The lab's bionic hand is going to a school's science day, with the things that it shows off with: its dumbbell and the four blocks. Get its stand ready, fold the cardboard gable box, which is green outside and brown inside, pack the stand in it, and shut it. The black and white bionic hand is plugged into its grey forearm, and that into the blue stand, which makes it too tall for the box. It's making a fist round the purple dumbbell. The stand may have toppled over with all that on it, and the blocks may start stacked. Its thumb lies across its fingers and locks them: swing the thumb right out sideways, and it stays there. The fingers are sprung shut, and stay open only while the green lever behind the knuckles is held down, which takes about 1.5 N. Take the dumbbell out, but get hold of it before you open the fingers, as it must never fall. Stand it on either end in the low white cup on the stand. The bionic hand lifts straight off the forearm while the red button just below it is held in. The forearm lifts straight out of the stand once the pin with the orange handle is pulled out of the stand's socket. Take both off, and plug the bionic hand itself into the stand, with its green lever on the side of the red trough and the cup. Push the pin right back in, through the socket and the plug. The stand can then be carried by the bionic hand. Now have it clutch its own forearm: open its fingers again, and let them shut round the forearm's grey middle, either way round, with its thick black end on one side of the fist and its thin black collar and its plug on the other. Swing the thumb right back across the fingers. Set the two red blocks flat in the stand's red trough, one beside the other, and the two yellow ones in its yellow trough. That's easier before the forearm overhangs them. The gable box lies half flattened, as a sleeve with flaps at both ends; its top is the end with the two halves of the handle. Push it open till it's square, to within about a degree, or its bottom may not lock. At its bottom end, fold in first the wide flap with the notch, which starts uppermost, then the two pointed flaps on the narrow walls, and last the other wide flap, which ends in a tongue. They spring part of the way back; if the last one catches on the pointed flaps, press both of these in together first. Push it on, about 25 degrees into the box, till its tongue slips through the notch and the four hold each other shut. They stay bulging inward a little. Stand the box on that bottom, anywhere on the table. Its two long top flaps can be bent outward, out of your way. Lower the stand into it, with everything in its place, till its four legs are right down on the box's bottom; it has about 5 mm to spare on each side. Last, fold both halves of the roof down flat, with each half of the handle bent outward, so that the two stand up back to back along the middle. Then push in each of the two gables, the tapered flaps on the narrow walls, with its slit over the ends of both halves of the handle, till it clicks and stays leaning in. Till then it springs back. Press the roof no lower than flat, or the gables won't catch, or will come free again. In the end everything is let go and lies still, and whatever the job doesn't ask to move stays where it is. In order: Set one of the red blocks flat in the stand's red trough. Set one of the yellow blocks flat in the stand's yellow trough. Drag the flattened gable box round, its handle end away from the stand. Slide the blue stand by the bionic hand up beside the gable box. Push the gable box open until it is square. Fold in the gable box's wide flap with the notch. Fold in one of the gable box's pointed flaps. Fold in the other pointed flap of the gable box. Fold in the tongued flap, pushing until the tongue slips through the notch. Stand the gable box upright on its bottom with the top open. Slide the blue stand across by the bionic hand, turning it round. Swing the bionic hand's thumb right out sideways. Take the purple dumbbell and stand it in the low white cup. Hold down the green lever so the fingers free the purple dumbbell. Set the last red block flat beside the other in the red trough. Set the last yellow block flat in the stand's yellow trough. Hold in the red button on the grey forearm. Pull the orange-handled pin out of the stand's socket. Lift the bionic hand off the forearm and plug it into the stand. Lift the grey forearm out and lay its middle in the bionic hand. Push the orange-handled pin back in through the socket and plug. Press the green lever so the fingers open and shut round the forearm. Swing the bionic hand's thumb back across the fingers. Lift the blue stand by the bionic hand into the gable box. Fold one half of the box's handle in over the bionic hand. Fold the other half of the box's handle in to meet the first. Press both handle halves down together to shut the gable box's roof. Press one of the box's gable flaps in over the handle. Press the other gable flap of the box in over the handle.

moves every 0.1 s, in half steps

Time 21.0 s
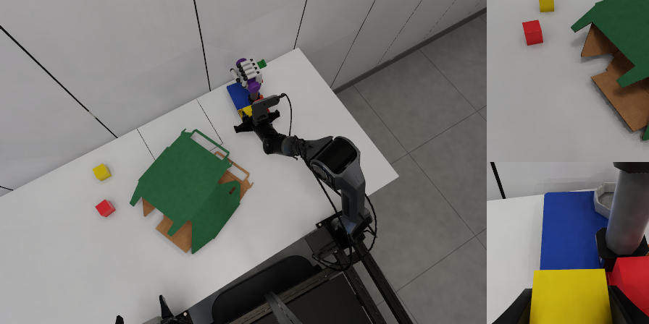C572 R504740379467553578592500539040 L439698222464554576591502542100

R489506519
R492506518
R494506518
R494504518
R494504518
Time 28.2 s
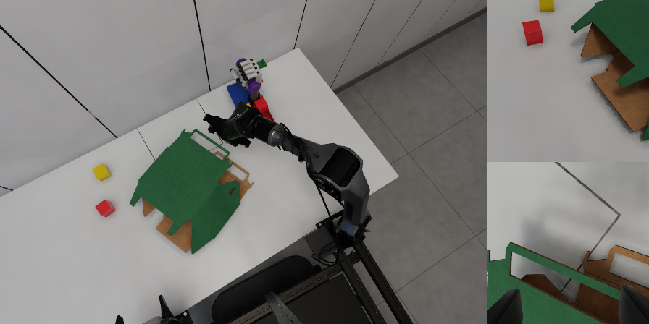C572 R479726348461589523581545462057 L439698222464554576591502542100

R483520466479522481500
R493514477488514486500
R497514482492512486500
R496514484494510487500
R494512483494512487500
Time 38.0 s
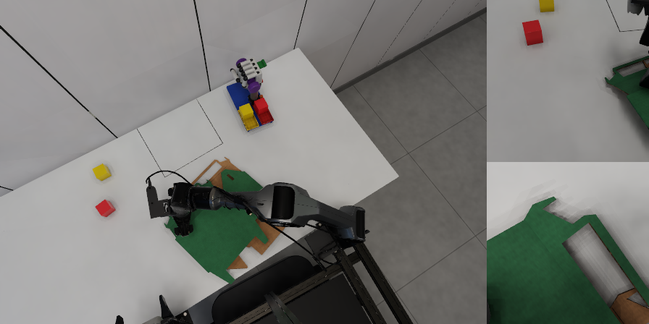C572 R447744285474597495477499597097 L439698222464554576591502542100

R497496501
hold
hold
hold
hold
R505478503499502506500
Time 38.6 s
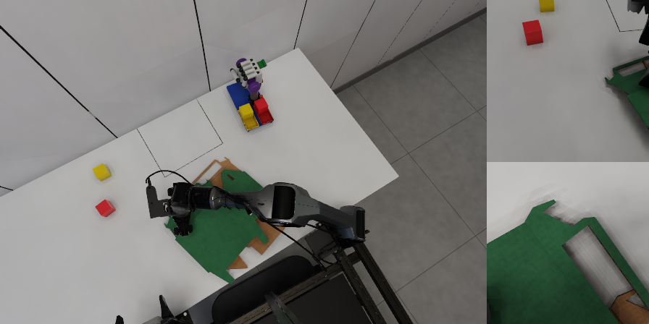C572 R447744285473596495477498597097 L439698222464554576591502542100

R511456504498502515500
R519440504497504521490
R524434503496504523490
R547458500496514511489
R567484493497524498494
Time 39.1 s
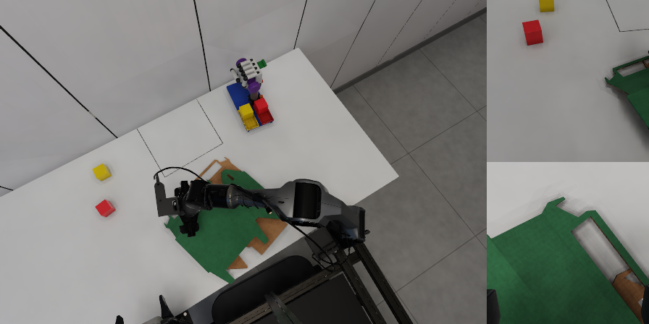C572 R454733283463593494482499598084 L439698222464554576591502542100

R566502490496528491500
R572508489496530486494
R575508487498530487494
R567506489498528487500
R570506488498528487494
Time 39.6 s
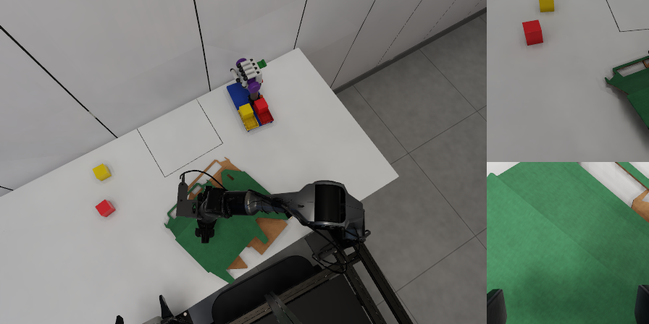C572 R469734280470595497504504600076 L439698222464554576591502542100

R575508487499530486494
R570508488501526487500
R573508487499528486494
R580508487499530486494
R574508488499526486500
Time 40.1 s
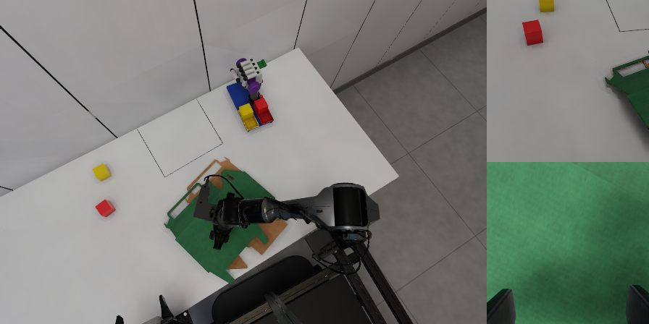C572 R483734276477597500525505597066 L439698222464554576591502542100

R580510487499528483495
R584510487500530481495
R579508489500528481500
R583508489500528481494
R582508488500526481494
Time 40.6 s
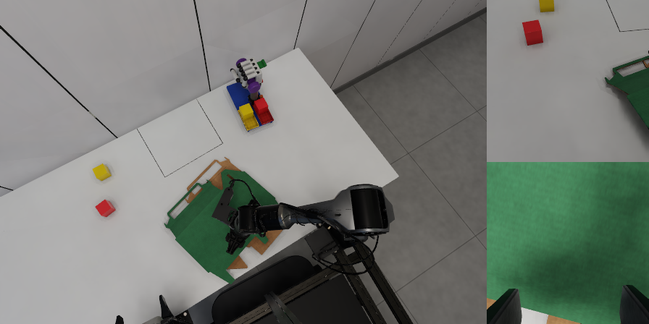C572 R498735272486599501544505590057 L439698222464554576591502542100

R579508489500526481500
R554508495501518487500
R548506498501514487494
R543506498502512489494
R543506495502512489500
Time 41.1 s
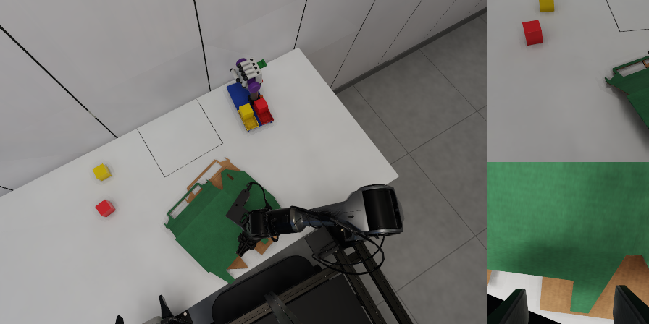C572 R507735270492600501555503583050 L439698222464554576591502542100

R540506496502512489500
R536504498502508489500
R532504500502508489500
R531504499501506491500
R531506499501506491500
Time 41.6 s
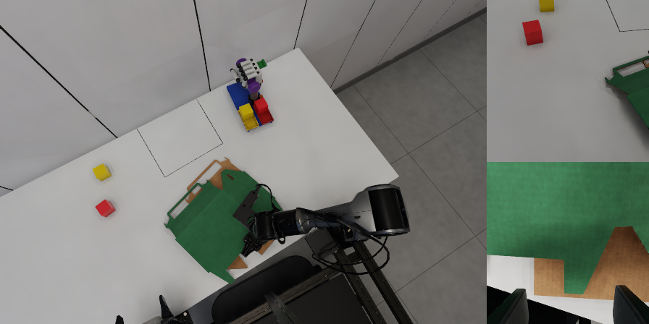C572 R512735269495600501561502580050 L439698222464554576591502542100

R530506497501506491500
R524504498501504491500
R519504500501504491500
R513504501501502491500
R513504501501500494500
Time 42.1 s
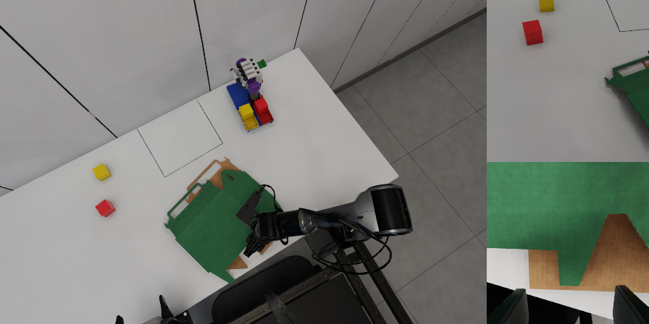C572 R514736269496600501562501578050 L439698222464554576591502542100

R511504502501500494500
R511504502501500494500
R511502502
R506502501
hold
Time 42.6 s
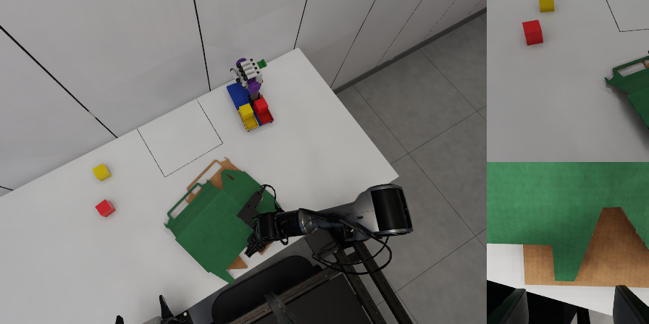C572 R515736269498600502563500578050 L439698222464554576591502542100

hold
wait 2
R501526498
R502548497
R503564495
R497568494
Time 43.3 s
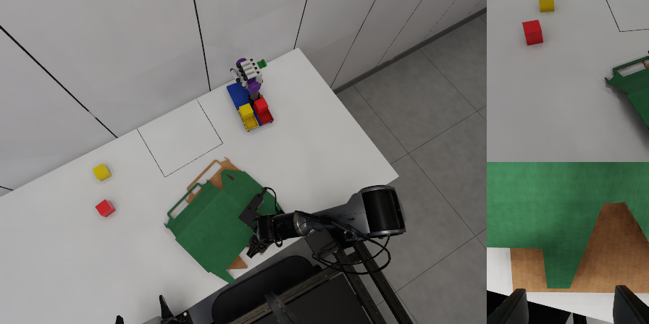C572 R518743268501600502563498578050 L439698222464554576591502542100

R493558496
R490548497
R491542499500502504494
R491538499500500504494
R493526500
